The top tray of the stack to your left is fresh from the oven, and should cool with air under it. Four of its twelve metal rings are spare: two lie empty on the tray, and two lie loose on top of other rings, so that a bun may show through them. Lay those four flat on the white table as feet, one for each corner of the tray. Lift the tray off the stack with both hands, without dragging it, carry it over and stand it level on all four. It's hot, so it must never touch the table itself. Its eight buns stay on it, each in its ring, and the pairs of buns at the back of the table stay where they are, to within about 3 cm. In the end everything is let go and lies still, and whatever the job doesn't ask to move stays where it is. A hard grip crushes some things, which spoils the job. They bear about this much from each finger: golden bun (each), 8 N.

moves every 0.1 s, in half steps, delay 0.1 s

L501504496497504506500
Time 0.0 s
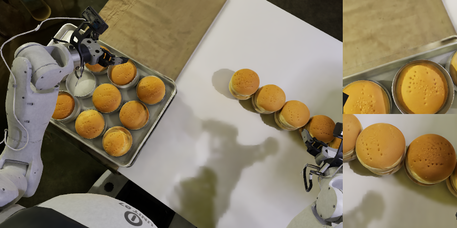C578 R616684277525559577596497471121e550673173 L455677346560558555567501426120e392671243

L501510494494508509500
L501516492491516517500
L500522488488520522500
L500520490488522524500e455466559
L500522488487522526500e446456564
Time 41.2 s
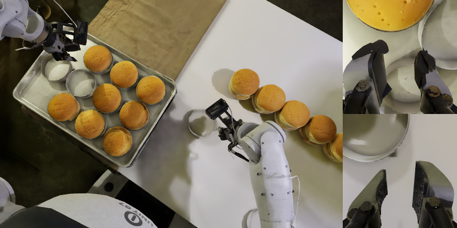C578 R544722289477592531578499562026e565658191 L410698346528596500502499400026e362604281

R475500540 L435504523500506500500
R483498528 L457502515
R490500523 L467498515500504500500
R490502521 L468496519
R488500520 L462498518502502502500
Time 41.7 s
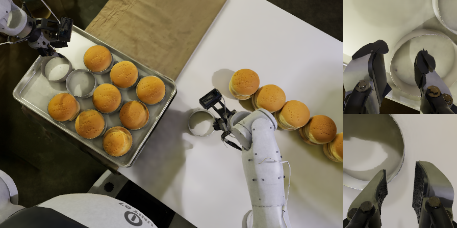C578 R540722297477592531578499562026e561658199 L399699350529596499499500400026e364601283

R491500515 L471500513
R494500511 L480500511
R494500509 L483502507
R494500509e502490513 L483502505
R494500509e502490513 L483502505
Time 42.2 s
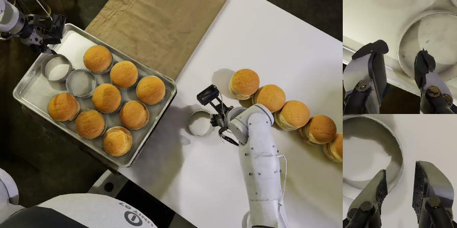C578 R538722299476592531578499562026e560657202 L394699352529596499498500400026e366598285

R497500508 L485502506
R497500508 L487502506
R497500506 L489502502e512492510
L494502501e511492508
hold
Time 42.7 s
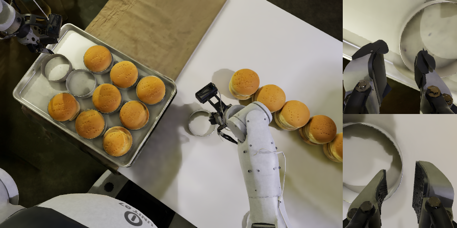C578 R538722301477592531578499562026e560656203 L391700353528596499498500400026e368598286

hold
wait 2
R502508500 L500512502
R504518499 L498526502
R505534497 L494548497
R503544494 L492562497
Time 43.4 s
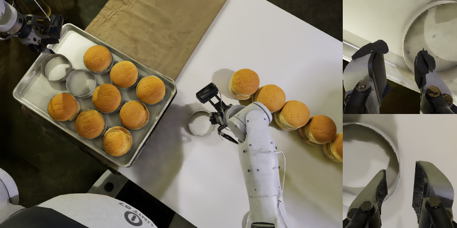C578 R539725301477592532578498562026e559656203 L392704354529596500498501400026e371598289

R501542494 L493558495
R499534496 L493550495
R496528497 L496538497e531516520
R497526495 L496532497e528514517
R499516496498500500475 L492518497500502502474
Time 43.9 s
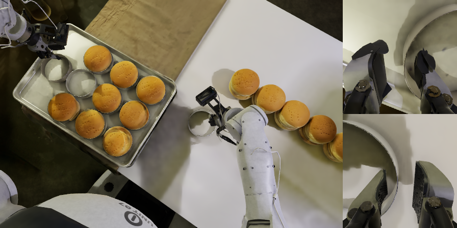C578 R539733301477592532578498562020e557657204 L392715354529596500498500400020e377603294

R499508496498500500475 L492508497500502502474
R498502498500500500486 L496502497500502500485
hold
hold
L496502499
